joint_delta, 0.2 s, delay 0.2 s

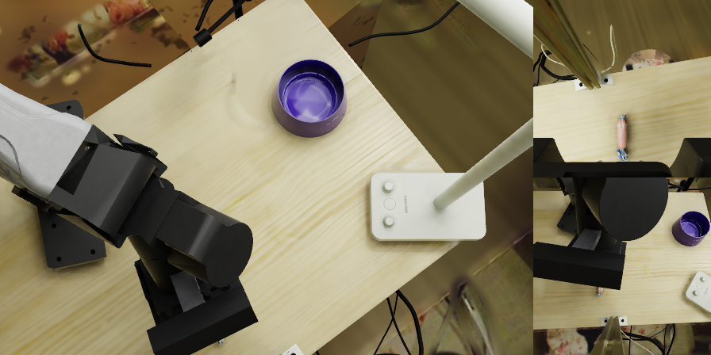R joints -41 58 31 -34 19 31, 135 -163 58, 13 -55 -83, -97 -23 0, 40. Camera 197 -228 853, 5 21 -98, 98 -21 0

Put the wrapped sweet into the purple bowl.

R499505495503503498499
